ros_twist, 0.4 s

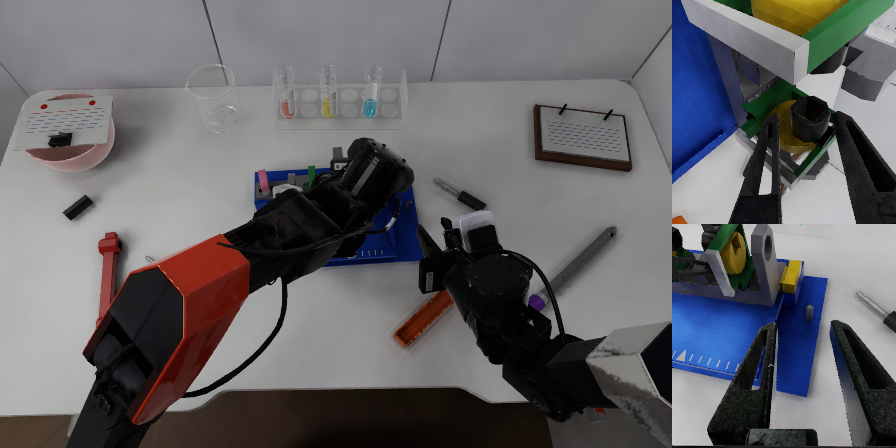R 358 -123 114, 90 27 -33, 28 -96 0, 30. L 437 -19 106, 74 -13 -66, 67 4 74, 30. Camera 68 17 696, 46 -1 -89, -1 -100 0

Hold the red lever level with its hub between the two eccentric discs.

right_twist: {linear: {x: 0.001, y: -0.094, z: -0.001}, angular: {x: 0.00, y: 0.01, z: 0.01}}
right_gripper: {position: 0.030}
left_twist: {linear: {x: -0.051, y: 0.014, z: 0.041}, angular: {x: 0.01, y: 0.00, z: 0.00}}
left_gripper: {position: 0.030}
